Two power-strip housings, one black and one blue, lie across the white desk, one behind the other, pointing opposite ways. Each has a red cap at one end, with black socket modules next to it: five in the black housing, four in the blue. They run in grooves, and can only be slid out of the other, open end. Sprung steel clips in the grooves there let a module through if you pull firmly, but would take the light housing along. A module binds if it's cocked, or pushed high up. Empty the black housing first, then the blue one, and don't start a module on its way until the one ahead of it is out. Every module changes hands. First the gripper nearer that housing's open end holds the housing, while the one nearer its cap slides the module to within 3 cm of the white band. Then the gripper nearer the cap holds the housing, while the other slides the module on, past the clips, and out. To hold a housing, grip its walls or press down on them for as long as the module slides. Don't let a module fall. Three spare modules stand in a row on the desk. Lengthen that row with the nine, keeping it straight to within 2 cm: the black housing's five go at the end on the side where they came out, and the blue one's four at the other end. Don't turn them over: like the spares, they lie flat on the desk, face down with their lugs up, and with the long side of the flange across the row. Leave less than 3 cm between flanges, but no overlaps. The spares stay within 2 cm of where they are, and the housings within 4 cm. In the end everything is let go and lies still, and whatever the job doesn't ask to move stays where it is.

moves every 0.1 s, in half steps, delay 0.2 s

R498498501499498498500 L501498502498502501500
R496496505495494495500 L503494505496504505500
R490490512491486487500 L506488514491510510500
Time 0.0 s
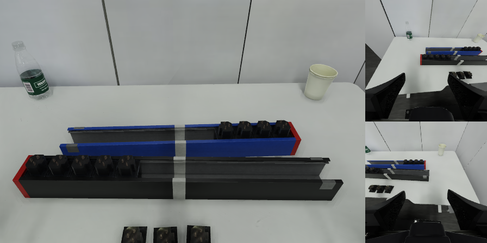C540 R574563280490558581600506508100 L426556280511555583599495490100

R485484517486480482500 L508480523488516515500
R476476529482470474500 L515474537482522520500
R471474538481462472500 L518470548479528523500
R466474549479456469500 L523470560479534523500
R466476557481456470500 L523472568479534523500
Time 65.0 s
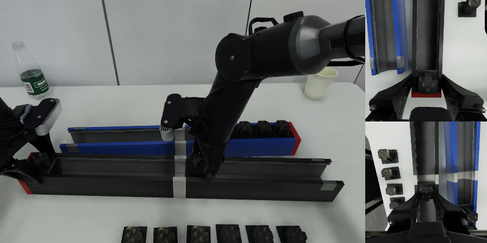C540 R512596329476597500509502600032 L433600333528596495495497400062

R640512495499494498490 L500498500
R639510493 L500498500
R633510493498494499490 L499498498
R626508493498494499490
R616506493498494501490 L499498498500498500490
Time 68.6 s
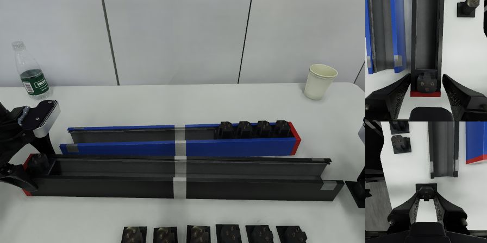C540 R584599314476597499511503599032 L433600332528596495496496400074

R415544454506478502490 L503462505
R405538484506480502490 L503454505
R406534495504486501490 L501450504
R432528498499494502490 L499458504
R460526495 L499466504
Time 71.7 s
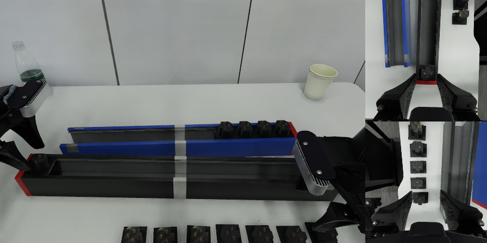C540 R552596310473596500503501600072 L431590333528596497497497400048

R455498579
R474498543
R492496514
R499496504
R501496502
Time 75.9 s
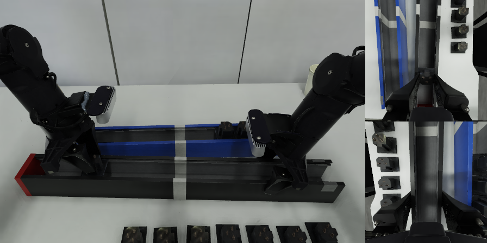C540 R542603327472596498504503600062 L462592332528596495496496400032

R499492502 L617510503
R499492504 L607512505
R499492504 L601512503
R499492504 L586512503
R499492502 L574512502
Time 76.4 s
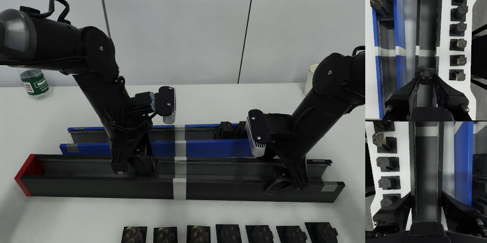C540 R542603327472596498504503600062 L487593331528596495497496400032

R499492502 L549512503
R499492502 L532512503
R499492502 L516512502501502502540
R499492502 L507512504501502502540
R499492502500500500521 L503510505501502502539
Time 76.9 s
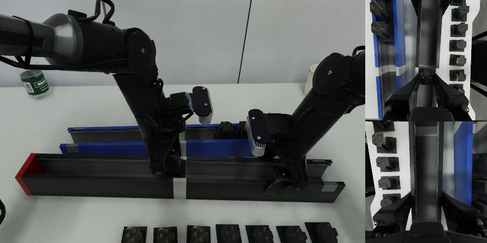C540 R542603328472596498505503600062 L499593331527596495497496400037

R499492502500500500521 L503504505503502503519
R499484502500500500514 L493502504503502503506
R501482498 L480500505
R493470496497502495500 L449500505
R483462495498502491500 L420498505
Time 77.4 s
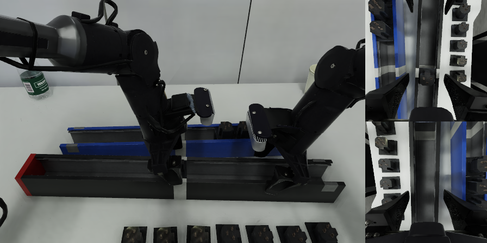C540 R542600328471596500504502600081 L499593331527596495497496400082

R455462496497502489500 L390500507
R429468495497500489500 L379500510
R404484496497502489500 L373500511
R389502496495502486500 L373500511505502497500
R383516497494504486467 L385500510505502497500
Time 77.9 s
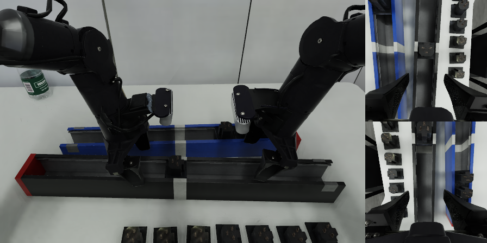C540 R533590329475597501504500600081 L480593331526596494497494400082

R381522496494504486467 L396500507
R391522497495504488480 L428500505
R401522498496502491500 L453500504
R432522498496502493500 L479502500
R455522498496502493500 L490502497
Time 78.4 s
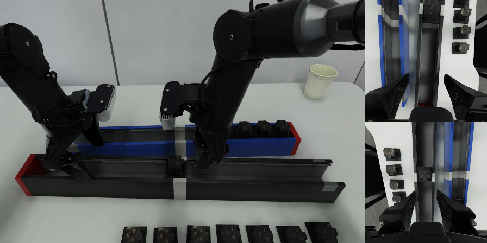C540 R508589329481598500504501600049 L458592333527596496498497400082

R480522499497502495500 L497502497
R494520500497502495500 L499502498
R500520500 L499502496
R502520501
R504522501 L499502496
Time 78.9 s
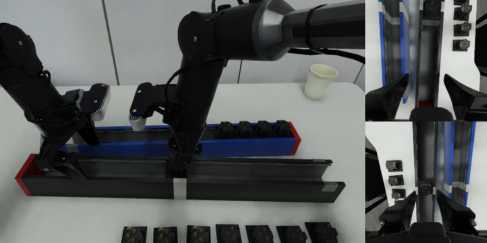C540 R500590329482598500504501600049 L457592333528596497498497400082

R504522501
R504522501
R504522501
R504522501
R502518501
R500510500
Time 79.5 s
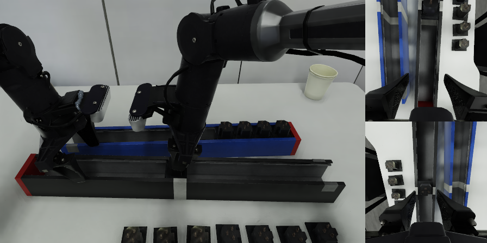C540 R500590329483598499504502600049 L457592332528596496497497400082

R500504500
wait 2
R496502499 L502510501
R492502498 L502520501
R490504497 L504536501
R487506496 L503550503500502500500
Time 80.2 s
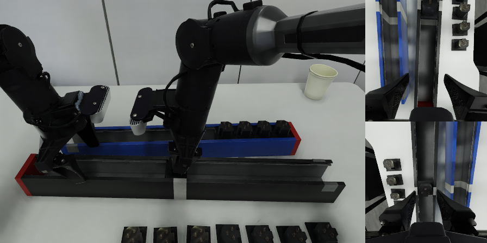C540 R500592329484599498505503600049 L457593332528596496497496400082

R488514497 L503550505
R492520498 L501542504
R496522499 L501526504
R498522501502502501500 L501516504
R498516499 L501512504
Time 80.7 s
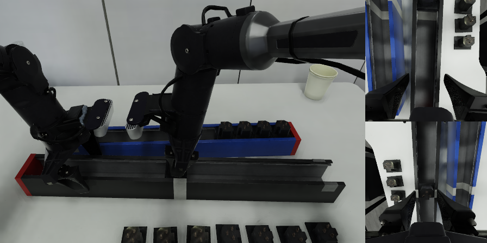C540 R499594328485599498505503600049 L457599331528596495496496400082

R498512499 L501510502
R496508499500500500472 L499510502499500502470
R496506499500500500472 L499510502499500502470
R496504499502500501485 L499510502499500502483
R498504499502500501490 L499510502499500502490
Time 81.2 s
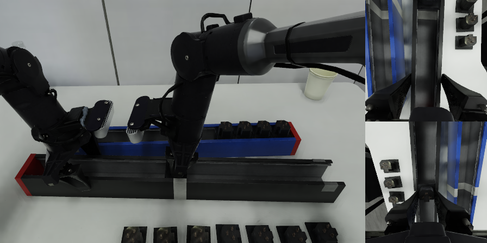C540 R499596329485599498506503600034 L457600332528596496496497400065

R498504499502500501490 L501510502499500502490
R496504499502500501490 L499510502499500502490
R509504498 L500506500
R519504499 L500502500
R550504499
R576504496 L499500502
R608504499
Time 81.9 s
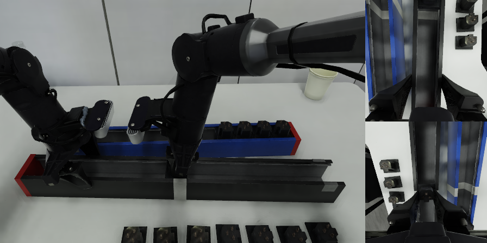C540 R500596328484599499506502600032 L457600332528596496496497400062

R627504500
R637504498
R639502499
R639502499
R637502498 L498500501
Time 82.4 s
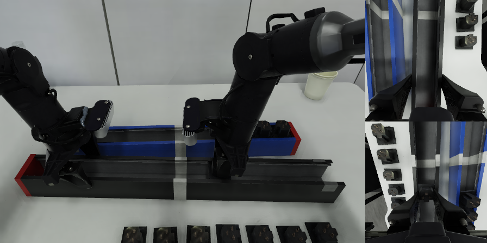C540 R523596328485599499506502600032 L457600332528596496496497400062

R632502497
R623500497 L498500501500498500490
R615500496
R607500496
R599500496
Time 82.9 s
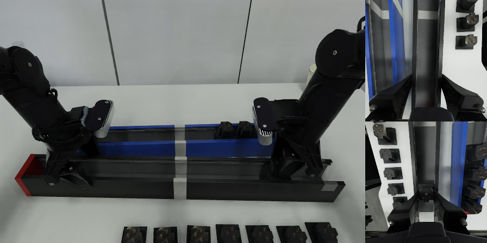C540 R550596328485599498506503600032 L457600332528596496496497400062

R592498496 L496500501
R585498494 L496500501
R583500494
R574500494
R569500492
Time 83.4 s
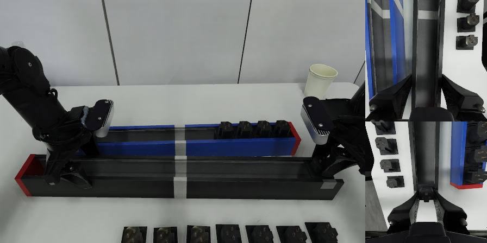C540 R570596329484599500506501600032 L457600332528596496497497400062

R558500493
R551500495
R536500497
R523500498
R511502497
